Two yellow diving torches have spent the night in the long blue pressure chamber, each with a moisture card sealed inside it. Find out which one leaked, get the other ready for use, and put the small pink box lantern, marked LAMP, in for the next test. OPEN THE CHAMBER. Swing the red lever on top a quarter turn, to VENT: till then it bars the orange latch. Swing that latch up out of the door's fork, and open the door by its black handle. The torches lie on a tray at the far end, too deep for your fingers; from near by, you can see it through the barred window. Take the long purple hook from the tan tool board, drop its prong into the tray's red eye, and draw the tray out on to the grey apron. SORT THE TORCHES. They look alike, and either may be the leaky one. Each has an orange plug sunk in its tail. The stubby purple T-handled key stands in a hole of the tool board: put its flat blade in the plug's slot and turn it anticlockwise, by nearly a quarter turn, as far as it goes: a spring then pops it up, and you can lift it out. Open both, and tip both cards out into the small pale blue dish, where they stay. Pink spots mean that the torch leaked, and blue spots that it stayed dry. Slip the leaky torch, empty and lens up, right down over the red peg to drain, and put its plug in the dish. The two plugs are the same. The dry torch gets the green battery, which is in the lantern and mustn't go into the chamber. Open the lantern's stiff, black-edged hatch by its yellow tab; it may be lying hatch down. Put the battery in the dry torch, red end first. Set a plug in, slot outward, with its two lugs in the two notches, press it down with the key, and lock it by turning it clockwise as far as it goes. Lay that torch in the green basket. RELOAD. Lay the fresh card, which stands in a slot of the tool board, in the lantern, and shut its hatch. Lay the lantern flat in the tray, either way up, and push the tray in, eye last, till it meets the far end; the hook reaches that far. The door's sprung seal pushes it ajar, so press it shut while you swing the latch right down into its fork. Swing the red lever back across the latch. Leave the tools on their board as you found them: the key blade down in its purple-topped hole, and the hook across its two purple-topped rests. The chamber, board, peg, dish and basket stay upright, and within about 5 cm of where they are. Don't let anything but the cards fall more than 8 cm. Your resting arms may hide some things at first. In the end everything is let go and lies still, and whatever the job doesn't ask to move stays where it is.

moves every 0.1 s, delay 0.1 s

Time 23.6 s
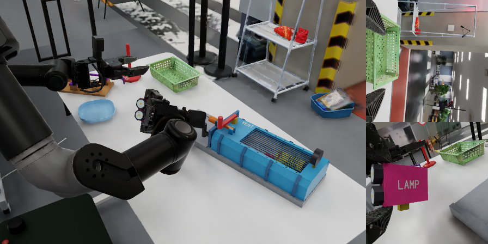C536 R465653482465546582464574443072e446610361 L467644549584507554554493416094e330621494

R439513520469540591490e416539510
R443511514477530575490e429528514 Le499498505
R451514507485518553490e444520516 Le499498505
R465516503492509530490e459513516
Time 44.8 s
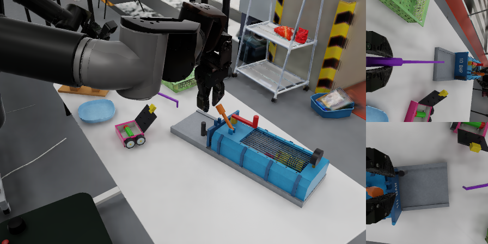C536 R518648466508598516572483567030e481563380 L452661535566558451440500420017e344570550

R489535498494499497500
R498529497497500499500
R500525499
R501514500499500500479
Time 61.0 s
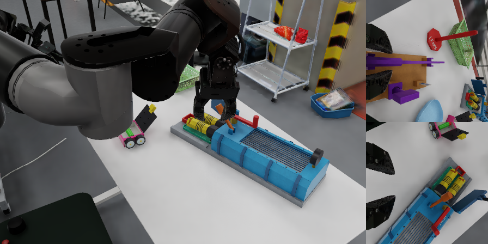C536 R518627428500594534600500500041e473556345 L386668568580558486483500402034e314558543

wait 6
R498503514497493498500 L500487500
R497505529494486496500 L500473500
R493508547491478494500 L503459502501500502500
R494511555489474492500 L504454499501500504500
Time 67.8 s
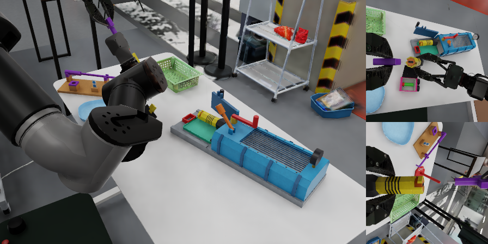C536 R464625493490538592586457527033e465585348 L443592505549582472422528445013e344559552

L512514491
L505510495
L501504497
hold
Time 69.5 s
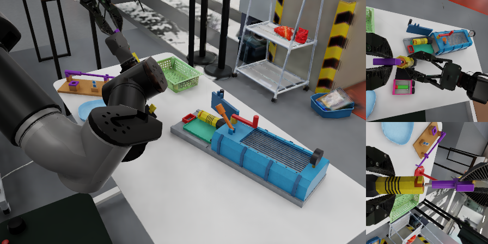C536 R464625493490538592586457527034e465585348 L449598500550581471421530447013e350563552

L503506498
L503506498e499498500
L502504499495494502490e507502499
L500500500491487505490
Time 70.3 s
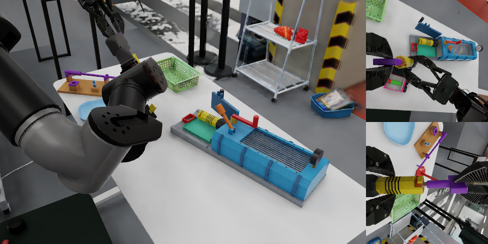C536 R465625492490539592586457527034e465585348 L450601499551581471437512423013e359567550

R499497502 L500497501482472510490e490473506
R499497502 L500497501480470511490e482470507
R498497501 L499498503480468512490e479476506
L499501506483471512490
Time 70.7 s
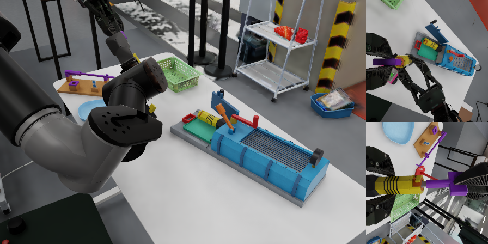C536 R465624493491538592586457527033e465585348 L451600498552580470469485406013e356561552

L499503504486476510490
L499503503487478508490
L499503503487478508490
L499503503487478508490
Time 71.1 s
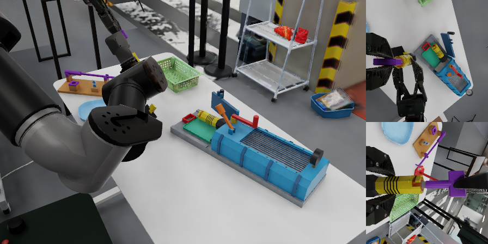C536 R465624493490538592586457527033e465585348 L451600498551581470504463407013e350559552

L499503502490481507490
L499503502492485506490
L499503502498496502490
L499502503504505498490
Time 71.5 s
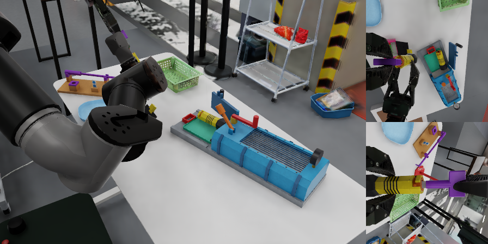C536 R464625493490538592586457527033e465585348 L450600498551581471524454414013e346559552

L500501503505507497490
R502499501 L501500503504506498490
R502499501 L497493505503503499490
R502499501 L492487507
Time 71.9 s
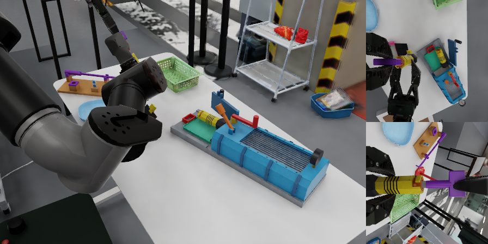C536 R464625493490538592586457527033e465585348 L450600498550581470515458411013e347558552

R503501500 L490483509
R503502499 L490482509
R503503499 L495488506
R501502499 L500494503
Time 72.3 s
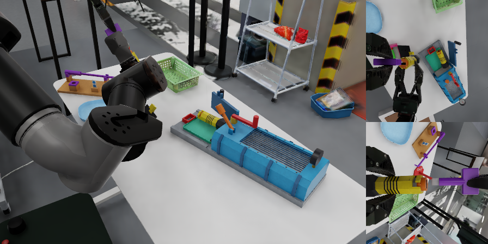C536 R464624493490538592586457527033e465585348 L446594501551581471515459410013e344556552

L501498501
L501498501
L500498501
L500498501
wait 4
L496494503
L491489505
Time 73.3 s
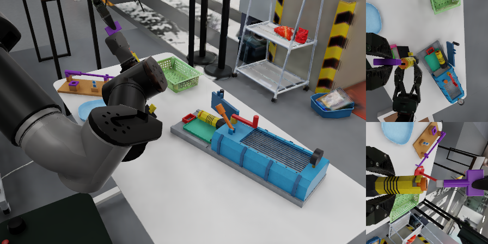C536 R464624493490538592586457527033e465585348 L445593501550581471515459410013e343555552

L486496513502501502490
L481506518504503503490
L473522526506505506490
L465534531507507509490
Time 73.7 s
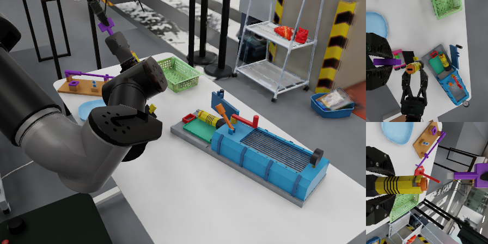C536 R464624493490538592586457527033e465585348 L439594507547584473512463408013e339554552

L462540534507508510490
L462539534507508510490
L462539533507507510490
L462539532507507510490
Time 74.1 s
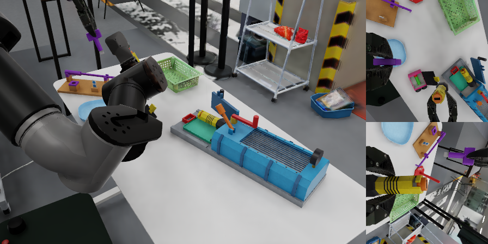C536 R464624493490538592586457527033e465585348 L422611522531593479504477403013e334554551

L461538533507507510490
L462538533508508510490
L462538532508508510490
L461537530507508510490
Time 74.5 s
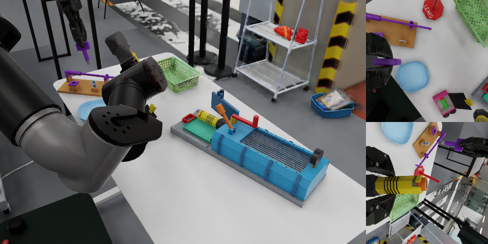C536 R464624493490538592586457527033e465585348 L408625535517598487496487401013e331554550

L460535532508508509490
L461535531508509509490
L469535521506507508490
L475535512503505507490
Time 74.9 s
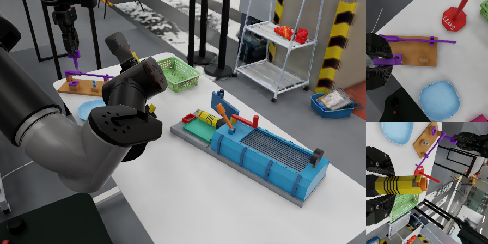C536 R464624493490538592586457527033e465585348 L393639550504600498486498401013e326552549

L484530505501503504490
L491525499
L495515498
L496506499
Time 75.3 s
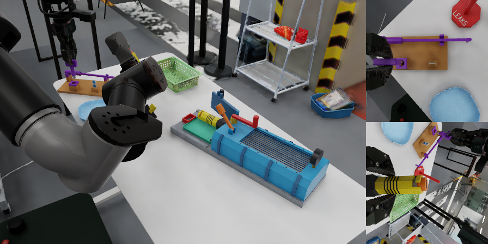C536 R464624493490538592586457527033e465585348 L389649552500600500482500402013e324554548

L499502500
L499502500
L499502500
L499502500
L499501499
hold
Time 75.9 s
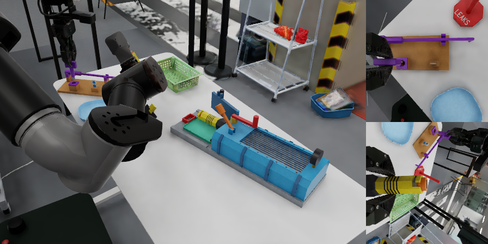C536 R464624493490538592586457527033e465585348 L388650552500600500482499402013e324554548

hold
hold
L499505499
L498511498500501499490
L497515497
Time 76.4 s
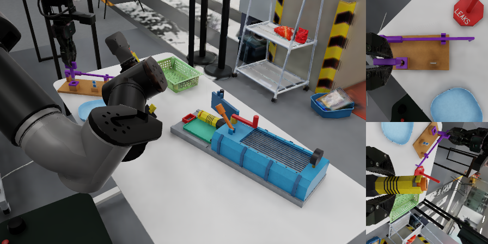C536 R464624493490538592586457527033e465585348 L388652552501600500481500402013e324554548

L496517498
L498516500
L499515500
L499512499
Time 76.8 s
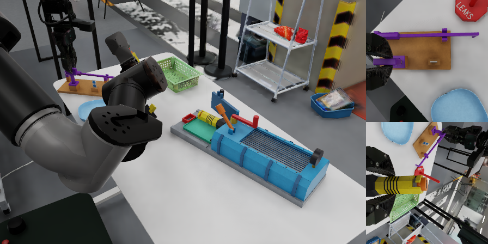C536 R464624493490538592586457527033e465585348 L387659552501600500481500402013e324555548

L499510499
L500506500500500500521
L500502500500500500521
L500501500500500500518
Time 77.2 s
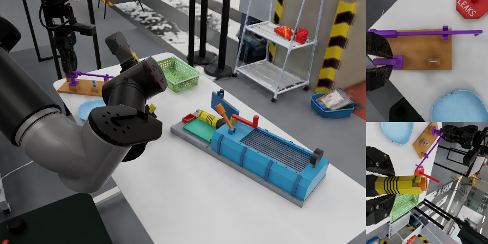C536 R464624493490538592586457527033e465585348 L387661551501600500481500402026e325556548

L500500500500500500507
hold
hold
hold
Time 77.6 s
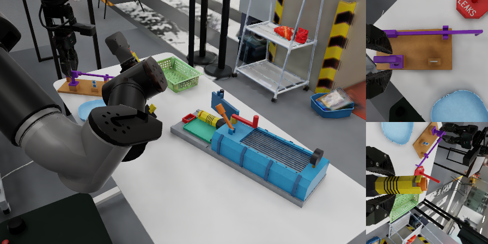C536 R464624493490538592586457527033e465585348 L387661551501600499481500402032e325556548

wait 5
L501488500
L501475499
L514466494500505495500
L522465488499509491500
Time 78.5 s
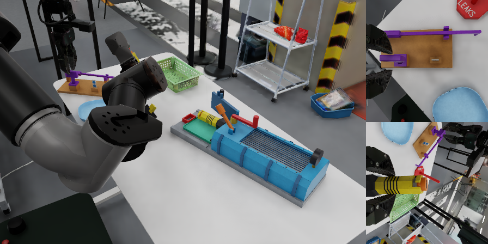C536 R464624493490538592586457527033e465585348 L387655550500600499480499402032e323555548

L534463477497516485500
L543461469496520481500
L545461464496522481500
L545461465496522481500
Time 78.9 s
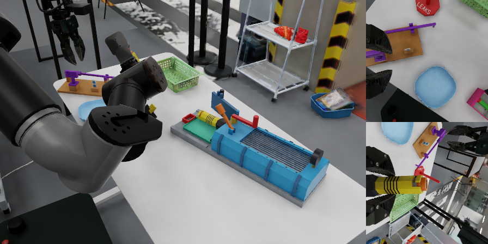C536 R464624493490538592586457527033e465585348 L402641540521597491457501410032e317551545

L545461465496522480500
L544462465496522481500
L543462465495522481500
L545461465495522481500
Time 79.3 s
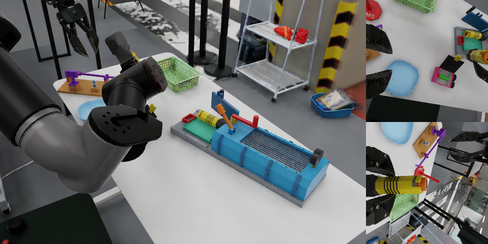C536 R464624493490538592586457527033e465585348 L423623522543585471429512431032e315550544

L544462467496521481500
L545462465496522480500
L543465467495521482500
L541467468495520483500
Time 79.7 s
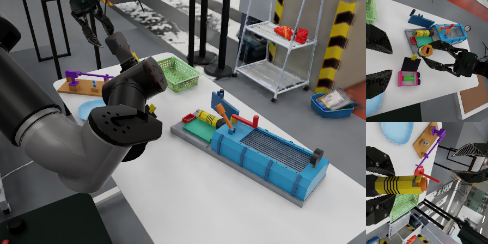C536 R464624493490538592586457527033e465585348 L441607507552569450416531455032e322552547

L533484475497514488500
L526501482498509493500
L518512487499504497500
L513516492
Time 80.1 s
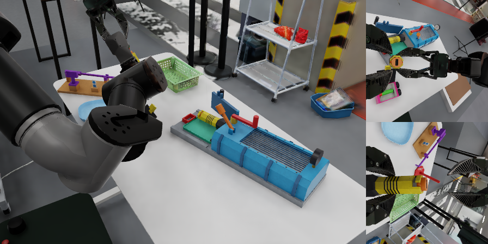C536 R464624493490538592586457527033e465585348 L453605499553560440415541466032e333557550

L506511495e508511500
L502504499e502508499
hold
hold
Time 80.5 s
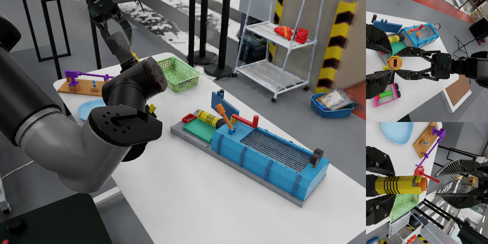C536 R464624493490538592586457527033e465585348 L455608497552560440415540466032e336560551

hold
hold
L501501497502500500500
L502503494504500500500
L503502489505500499500
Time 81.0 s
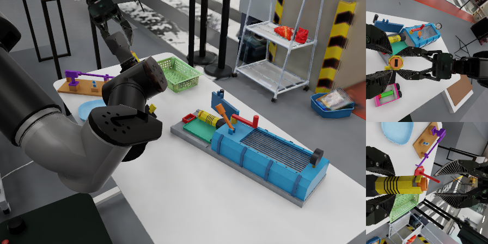C536 R464624493490538592586457527033e465585348 L455609497552562441415540467032e336560551

L505503488507500499500
L504503490505501499500
L503503493
L502503498
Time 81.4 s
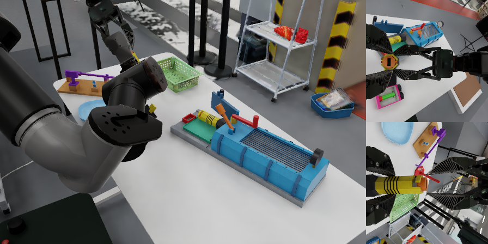C536 R464624493490538592586457527033e465585348 L457610493553565446415544470032e339561551

L501502499
L500501500500499500468
L500501500500499500468
L499501499500500500477
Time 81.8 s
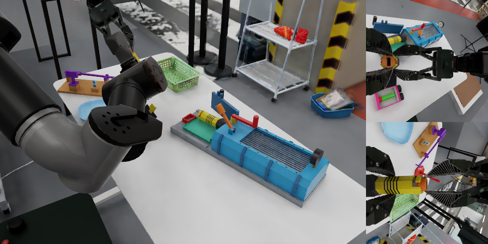C536 R465624493491538592586457527033e465585348 L457610493553565446415544470024e340561551

L499501500500500501477
L499501500500500501477
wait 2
L498496501
L496493502
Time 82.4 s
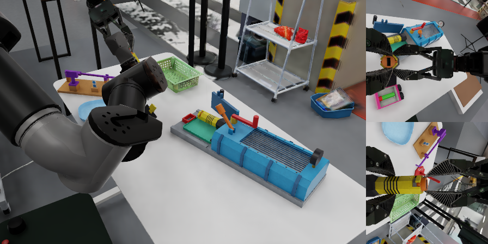C536 R464624493490538592586457527033e465585348 L457610493553566446415543470024e339560551

L494488503
L492485504
L493484504
L493485503
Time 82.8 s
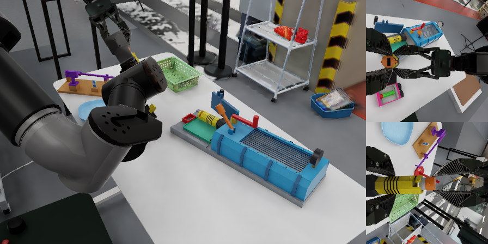C536 R464624493490538592586457527033e465585348 L454607494552566446415543470024e337559551

L496490502
L499495502
L500498501
hold
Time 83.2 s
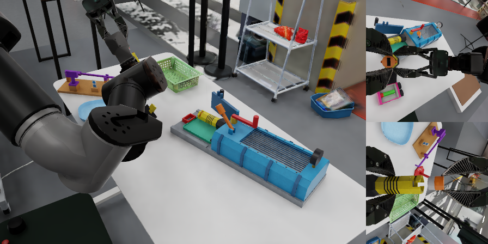C536 R464624493490538592586457527033e465585348 L453604495552566446415543470024e335557551

L501498501
L501498501
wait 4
L497497504
L494495508
R491510508501496491490 L498506516500495503490
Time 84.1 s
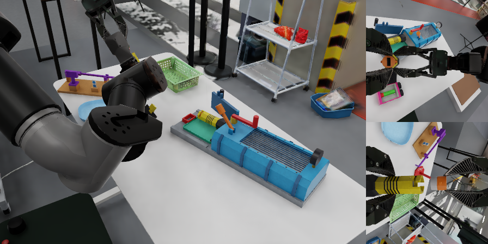C536 R464624493490538592586457527033e465586349 L451602496552566446415543470024e334557551

R481520516501491482490 L502519521500492506490
R465534526502486475490 L507536528500488510490
R459541532503483468490 L510549533500485513490
R454547533502481467490 L510554534500485514490
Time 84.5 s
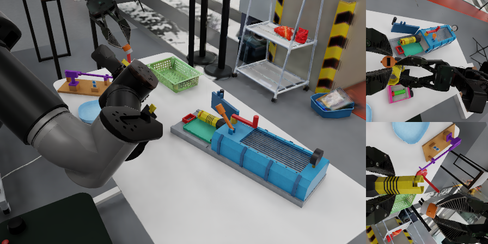C536 R454636503489539592558427537033e465591359 L454614508552573455416533456024e337559551

R456545533502481467490 L511554534500485514490
R461541530502482465490 L511554534500485514490
R463537528503481463490e495511543 L511554534500485514490
R472523521505480460490e499502534 L510555535500484514490
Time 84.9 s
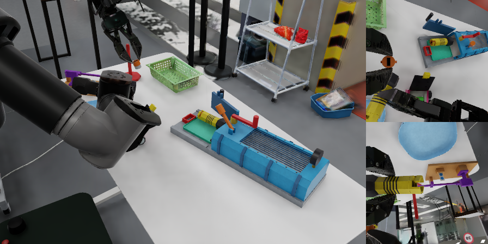C536 R440650515486541590509410542033e465596375 L459633521547581465422519440024e346564551

R482512513506480459490 L510555535500484514490e535525493
R488503510507479456490 L510553533500485514490e537525491
R488500508507479455490 L510551531499485513490
R483500505507479457490 L507538524500488510490
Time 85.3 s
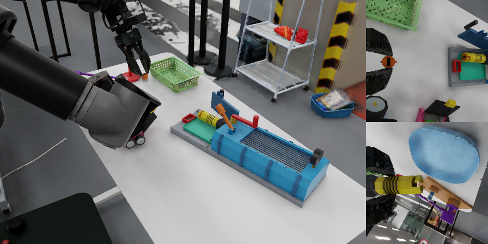C536 R432654521485541590442423526033e467594387 L463654536537590475435505424024e360572549

R480500503506480458490 L503528516500492508490
R484501501504486470490 L502514507500497504490
R488500501503490481490e501496508 L500505502
R494501500502495491490e499500502
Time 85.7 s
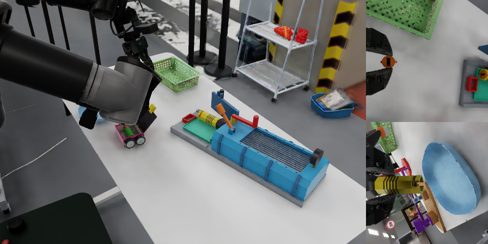C536 R426654522485543589406465501033e470588395 L465663542531592478443500418024e368576546

R498499501
hold
hold
hold
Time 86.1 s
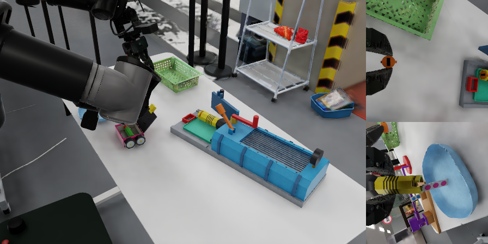C536 R425654523485542590406466500033e469588395 L465663542531593478443500418024e368576546

hold
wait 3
R497489501500498497490
R494479502501497493490
R496469500504496493490
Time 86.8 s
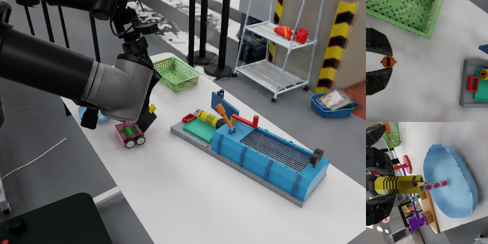C536 R425650523485542589404471498033e471585394 L465663542531593478443500418024e368576546

R499468495505494494490
R515465484508493495490
R527461476512493496490
R537463470513494497490 L488500491500498500490
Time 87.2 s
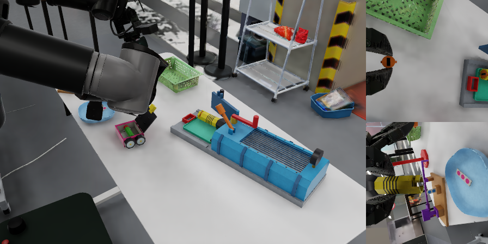C536 R427637519480534592403478487033e475579389 L465663542531593478443500418024e367576546

R535463469513493498490 L475500482500497500490
R537463469513493498490e501491453 L459499470500496500490
R538463470514493498490e497494457 L450498463500494500490
R540462470514494499490 L446498458499494500490
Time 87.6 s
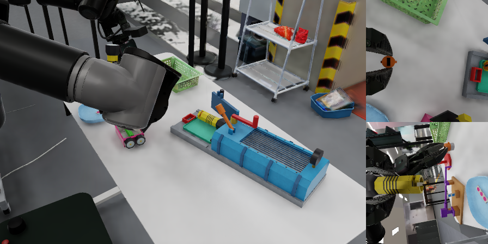C536 R441621506469516594405486471033e477573370 L453663533532593481448501415024e358576548

R540464470513494498490 L446498458499494500490
R539465471513494498490 L450500463499495500490
R539465473513494498490 L455501467500496500490
R529475480510496498490 L470507479500497501490e478503496
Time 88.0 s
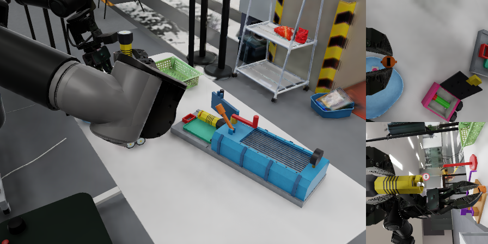C536 R457603492457495590410496457033e476571359 L431662516535592484456501410024e341575548

R521485487506498499490 L483512488e488507496
R509494494 L494518496
R505498499 L497521498
L497519498
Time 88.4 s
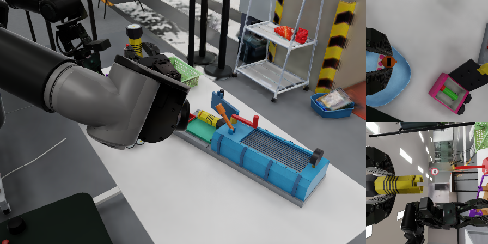C536 R462599489455491589411500455033e475570357 L427668513535593485457501410024e337577547

L497515498
L498508499499499500515
L498503499499499500515
L498501500500499500513
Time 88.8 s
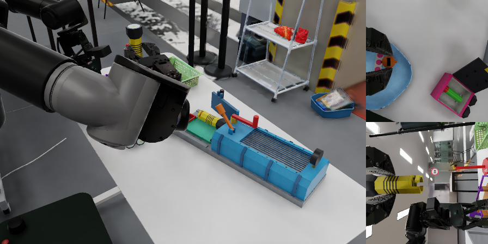C536 R463599489456491589410500455033e475570357 L427672512534592484457500410033e337579546

L499500501500500500506
hold
hold
hold
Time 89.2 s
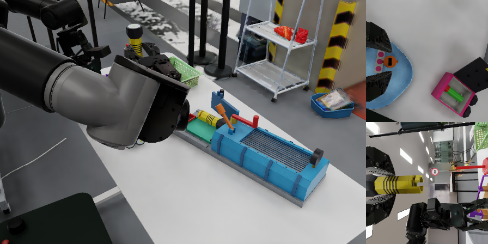C536 R463599489456491589410499455033e475570357 L427672513534592484457500410038e337578546

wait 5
L500485500
L501470500
L513453500497505495520
L521443497494511491520
